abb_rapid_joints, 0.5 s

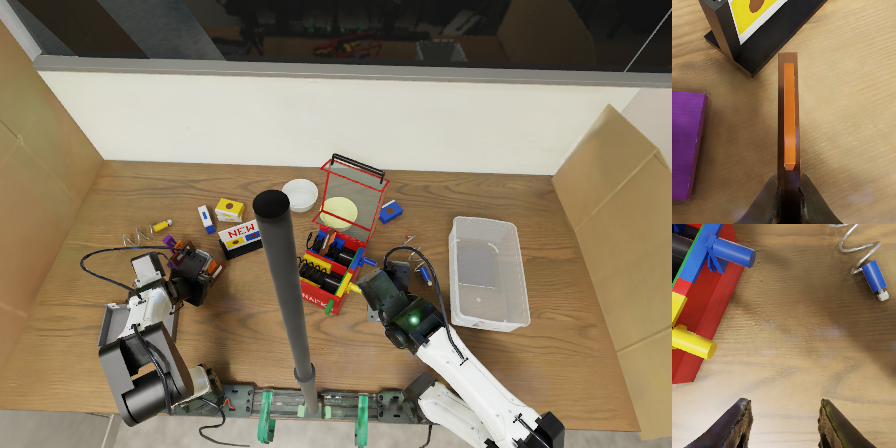R joints 40 54 51 -60 24 37, 212 -165 187, 56 -5 -82, -7 -100 1, 33. L joints 29 76 36 -23 34 45, 287 307 79, 59 -30 -75, -41 -91 5, 9. Camera -112 -36 1008, 54 0 -84, 3 -100 2
T_ROB_R: MoveAbsJ [40.2,53.7,51.0,-60.1,23.7,37.3], vmax, fine, tool0;
T_ROB_R: g_MoveTo 33.4;
T_ROB_L: MoveAbsJ [29.1,76.4,36.2,-23.0,34.4,45.3], vmax, fine, tool0;
T_ROB_L: g_MoveTo 8.8;

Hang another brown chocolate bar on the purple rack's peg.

T_ROB_R: g_MoveTo 34.1;
T_ROB_L: MoveAbsJ [34.1,83.1,41.8,-23.5,39.6,54.3], vmax, fine, tool0;
T_ROB_L: g_MoveTo 0.0;
